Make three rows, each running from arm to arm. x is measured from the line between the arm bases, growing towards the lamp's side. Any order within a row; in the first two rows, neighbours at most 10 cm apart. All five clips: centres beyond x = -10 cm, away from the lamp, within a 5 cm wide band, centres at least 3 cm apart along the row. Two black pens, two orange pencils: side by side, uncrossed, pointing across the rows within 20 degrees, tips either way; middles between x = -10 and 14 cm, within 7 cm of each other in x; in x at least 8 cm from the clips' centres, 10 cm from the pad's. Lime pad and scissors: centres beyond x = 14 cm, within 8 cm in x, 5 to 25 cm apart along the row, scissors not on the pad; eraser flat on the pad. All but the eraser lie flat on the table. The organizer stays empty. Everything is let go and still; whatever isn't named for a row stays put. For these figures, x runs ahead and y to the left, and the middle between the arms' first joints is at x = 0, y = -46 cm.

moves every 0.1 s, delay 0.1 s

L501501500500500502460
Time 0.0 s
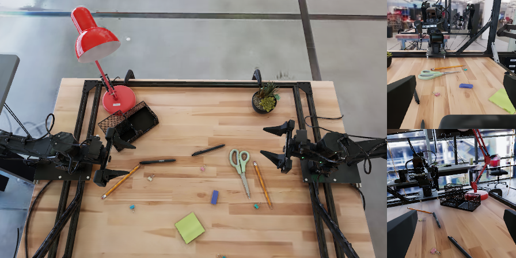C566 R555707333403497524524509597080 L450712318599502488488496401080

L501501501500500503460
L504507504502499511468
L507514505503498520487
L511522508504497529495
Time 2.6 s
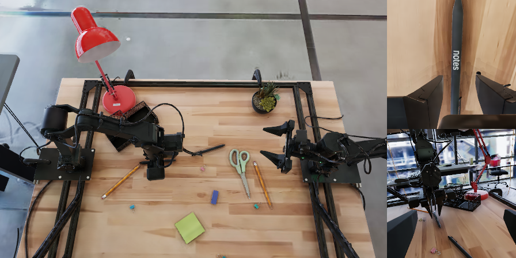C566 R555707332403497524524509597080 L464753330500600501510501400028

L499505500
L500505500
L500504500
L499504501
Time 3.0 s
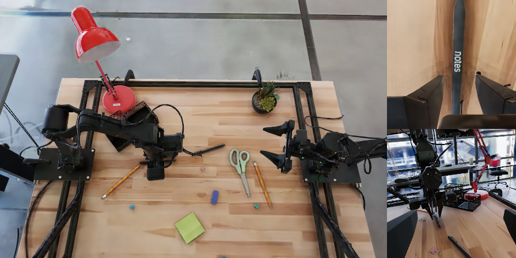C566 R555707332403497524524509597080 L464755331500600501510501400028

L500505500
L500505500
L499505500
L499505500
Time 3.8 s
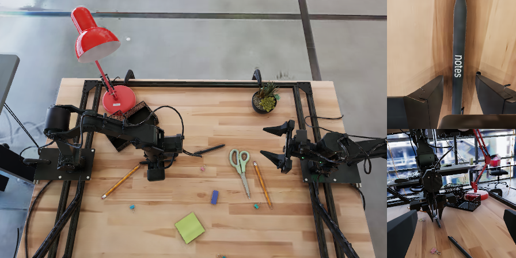C566 R555707332403497524524509597080 L464758331501600500510500400028

L500500499
L499499500
hold
L500499500500500499495
L500498501500500499495
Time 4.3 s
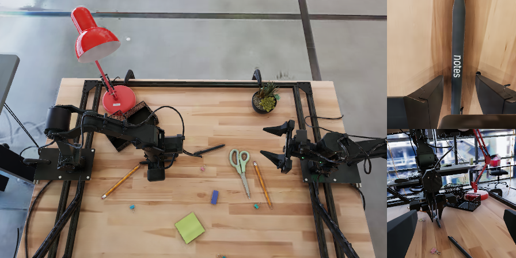C566 R555707332403497524524509597080 L464758330500600500510500400027

L499500500500500500490
L500500501500499500490
L500500501500500500490
L500500499500500500492
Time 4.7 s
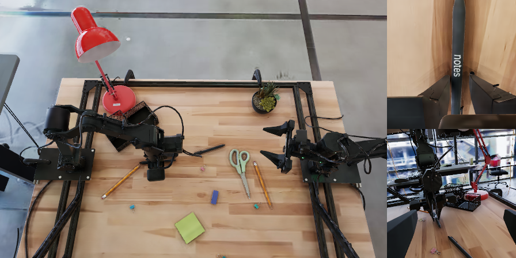C566 R555707332403497524524509597080 L464757330501600500510500400015

L500497500500500500493
L500494500500500500495
L502485499500497500495
L505478498500493500495
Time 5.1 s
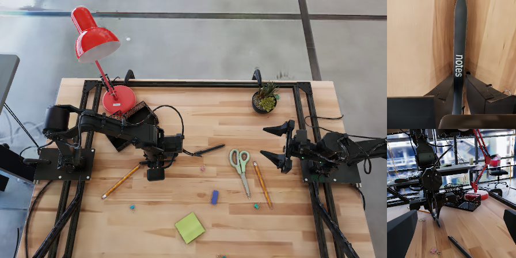C566 R555707332403497524524509597080 L465756330501600500510500400009

L513477495500482500505
L517482491499473500500
L523490488499463500500
L527496487499459501500
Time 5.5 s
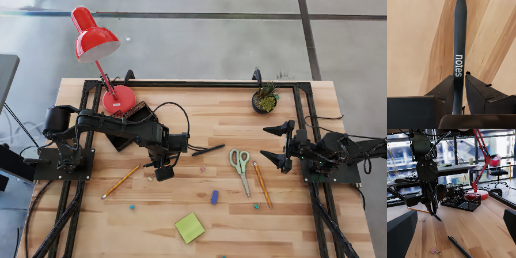C566 R555707332403497524524509597080 L470748328501600500537500407009

L529500486499456501500
L529501486499456500500
L529500486500456500500
L529501485499456500500
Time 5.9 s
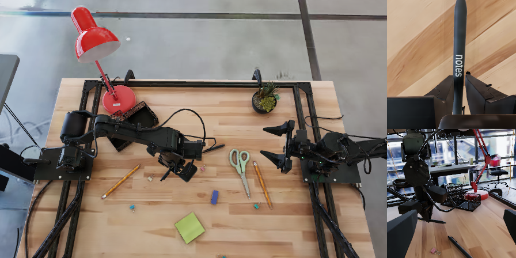C566 R555707332403497524524509597080 L482748322501600500584500445009

L526504488499461500500
L522507490500466500500
L514512493500479500500
L507516495500488500500
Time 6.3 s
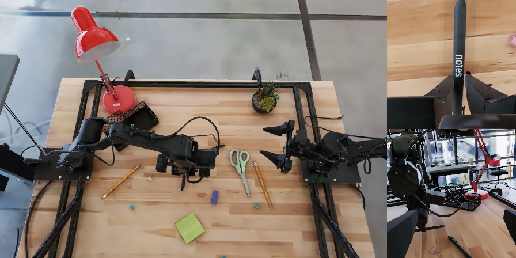C566 R555707332403497524524509597080 L492750317501600501600499493009

L503517500500495500500
L501515500
L500510500
L499505500
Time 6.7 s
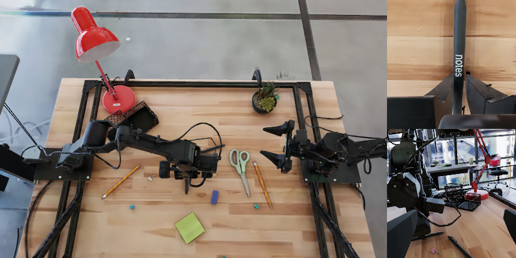C566 R555707332403497524524509597080 L493756316501600501600499501009

hold
hold
hold
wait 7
L500500500500500500530
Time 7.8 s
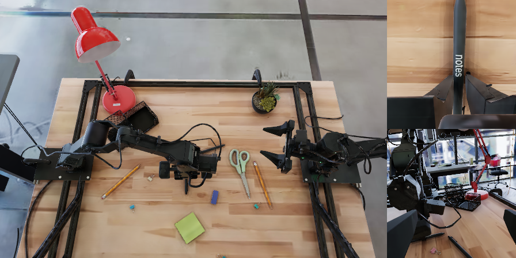C566 R555707332403497524524509597080 L493757316501600501600499500009

L501500500500500499530
L500501500500500500520
hold
hold
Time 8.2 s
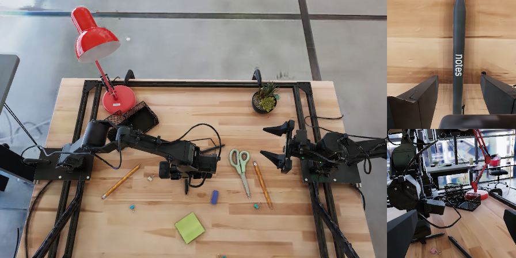C566 R555707332403497524524509597080 L493757316501600501600499500037

hold
hold
L500496500
L500493500
L502487500500502500500
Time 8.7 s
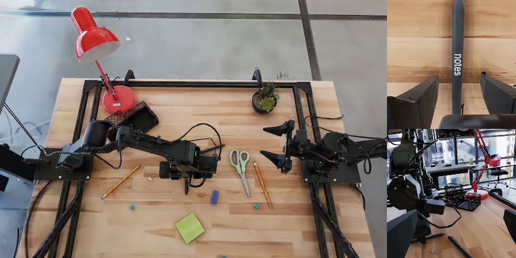C566 R555707332403497524524509597080 L493756316501600501600499500037

L504483501500504500500
L508486503500511500500
L513490504500518500500
L518496507500524500500
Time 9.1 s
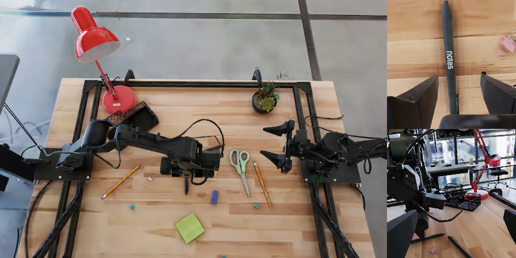C566 R555707332403497524524509597080 L496751317501600501600499490037

L520500507500527500500
L520503508501528499500
L520504508501527499500
L517504507501523500500
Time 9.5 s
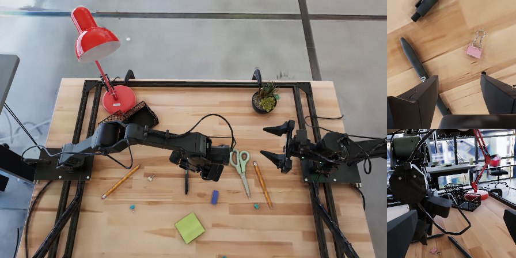C566 R555707332403497524524509597080 L503751320502600501589499455037

L514504506500518500500
L508502503500511500500
L504502501500505500500
hold
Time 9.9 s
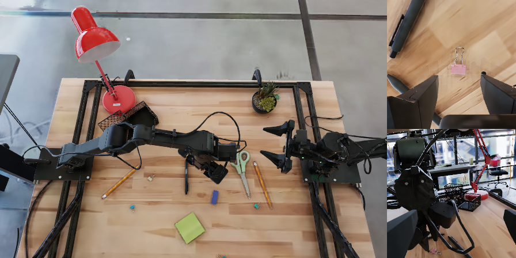C566 R555707332403497524524509597080 L508753323501600501577500436037

hold
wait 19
L501506500500502500495
L502511502500503500495
L501513502500502501492
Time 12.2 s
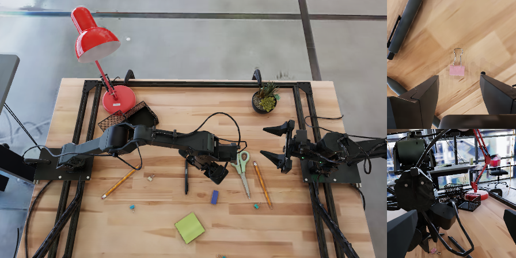C566 R555707332403497524524509597080 L508754322502600501576500435035

L500509501499501500492
L500504500500500500492
L500501500500500500492
L500500500500500500492
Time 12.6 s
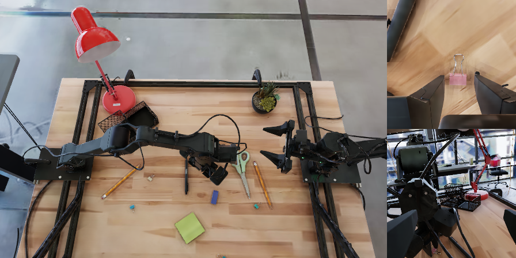C566 R555707332403497524524509597080 L508757323501600501575500434024

L500500500500500500492
L501500500500500500492
L500500500500500500492
L500498501500500500494
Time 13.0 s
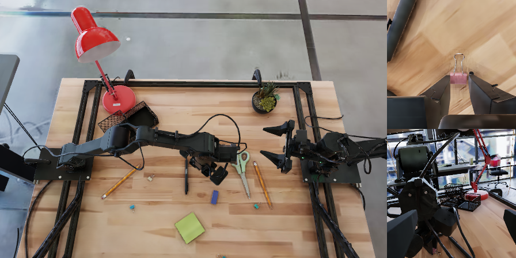C566 R555707332403497524524509597080 L508757323501600501575500434014

L500495500500500500494
L498486497500502500495
L496477494500504500506
L490476484500510500500
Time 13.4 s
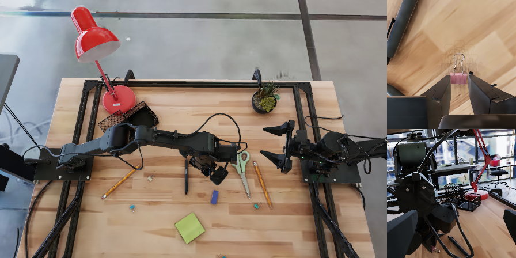C566 R555707332403497524524509597080 L508753322501600501574500433014

L485480475500515500500
L478490467500521500500
L474497464500523500500
L473500461500525500500
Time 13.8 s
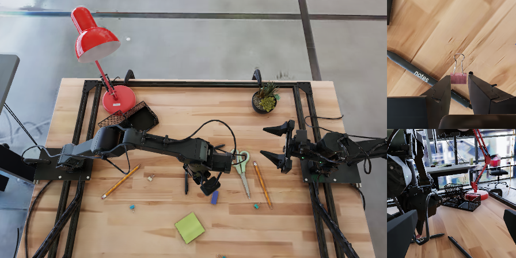C566 R555707332403497524524509597080 L501746312501600501557500418014

L474500460501525500500
L474500461501525500500
L474501461500525500500
L477505467500522501500
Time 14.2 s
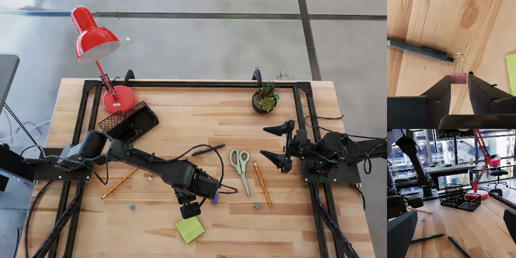C566 R555707332403497524524509597080 L490746296501600500525500403014

L481508471500519500500
L487515481500512500500
L493521489500507500500
L497520496
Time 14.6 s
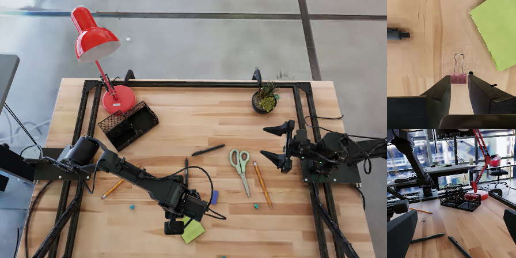C566 R555707332403497524524509597080 L483750285501600500502500400014

L499519499
L500512500
L500507501
L500502500
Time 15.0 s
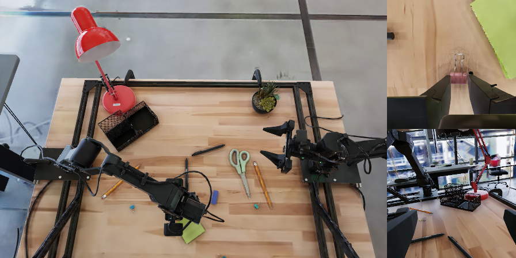C566 R555707332403497524524509597080 L482756285501600500501500400014

L500502500
hold
hold
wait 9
L500500500500500500522
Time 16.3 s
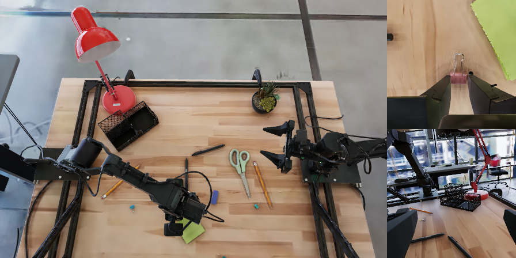C566 R555707332403497524524509597080 L483757285501600500501500400014

L499500500500500500522
L500500501500500500515
hold
hold
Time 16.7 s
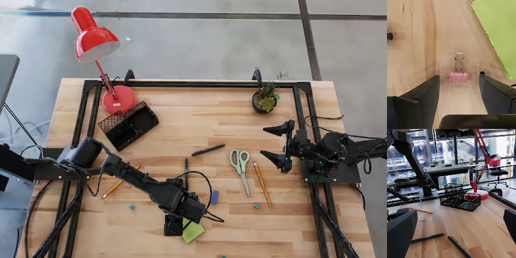C566 R555707332403497524524509597080 L482757285501600500501500400035

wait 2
L500496500
L500491500
L496483501500498500500
L492478503500497500500
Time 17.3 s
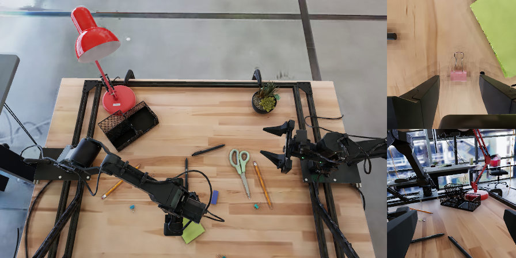C566 R555707332403497524524509597080 L482755285501600500501500400035

L481480510500492500500
L471486515500487500500
L460495521501482501500
L454498523500480501500
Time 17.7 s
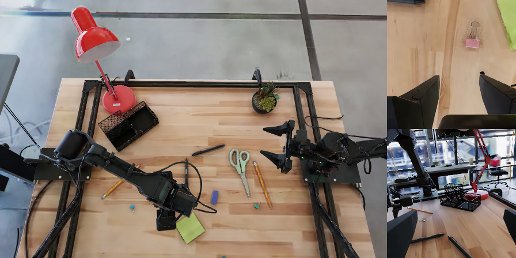C566 R555707332403497524524509597080 L474748290501600500514500401035

L450501525500479501500
L452500525500479500500
L451504525500479500500
L451505525500479500500
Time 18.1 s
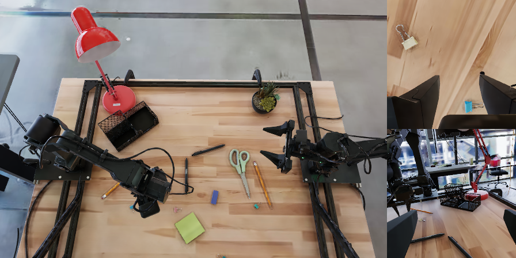C566 R555707332403497524524509597080 L454747300501600500542500409035

L453509524500480500500
L456512523500481500500
L466513518500485500500
L474512513500489500500
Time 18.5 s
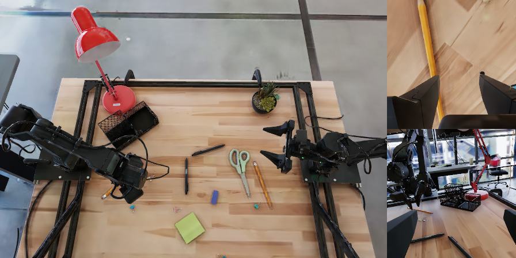C566 R555707332403497524524509597080 L436750309501600501565500424035

L487507507500494500500
L494504503
hold
hold
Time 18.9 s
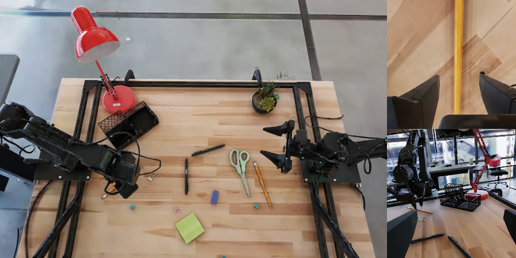C566 R555707332403497524524509597080 L431753312500600501570500429035

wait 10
L501506500500499500495
L503512500500499500495
L501513501500499500491
L501509500500499500491
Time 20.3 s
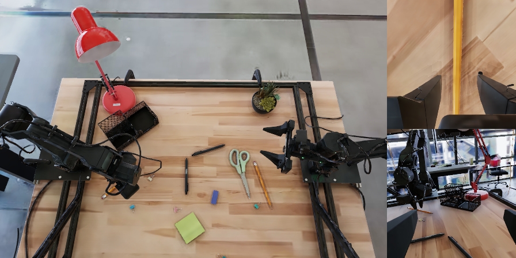C566 R555707332403497524524509597080 L432755312501600501571500429030

L499505500500500500491
L499502500500500500491
L499500500500500500491
L500500501500500500491
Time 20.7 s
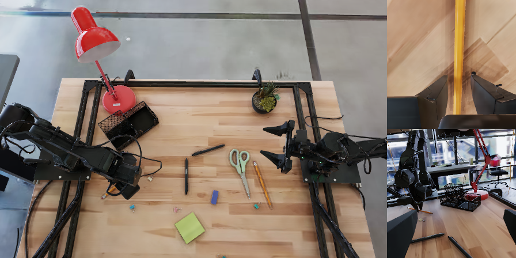C566 R555707332403497524524509597080 L432757312501600501571500430017

L500500500500500500493
L499501500500500501494
L500498500500500500495
L499495500500500500495
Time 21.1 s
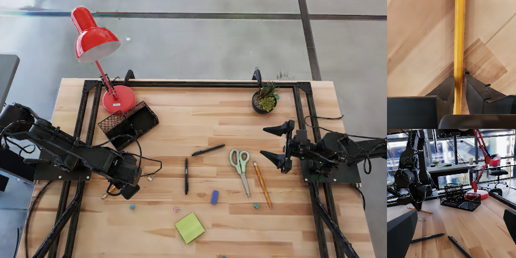C566 R555707332403497524524509597080 L432757312501600501571500430007

L503486501500498501495
L507478501500496500495
L517478502500490500506
L525482503500485501500
